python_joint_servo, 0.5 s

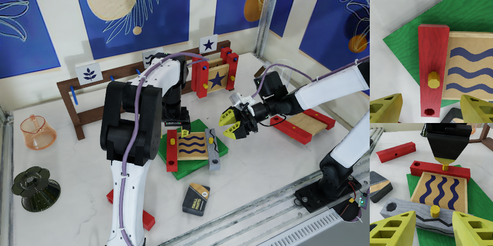R joints 15 84 32 9 -59 -39, 263 -86 112, 14 93 -35, 99 -15 1, 35. L joints -37 118 104 -76 0 -15, 316 67 98, -2 2 -100, -36 -93 -1, 57. Camera -200 257 693, 65 -29 -70, -41 -91 0
right.servo_j([0.265, 1.465, 0.563, 0.153, -1.022, -0.680])
right.gripper.move(0.035)
left.servo_j([-0.642, 2.066, 1.815, -1.331, 0.001, -0.258])
left.gripper.move(0.057)

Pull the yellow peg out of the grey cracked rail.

right.servo_j([0.335, 1.603, 0.515, 0.413, -0.936, -0.585])
left.servo_j([-0.638, 2.059, 1.675, -1.170, 0.010, -0.232])
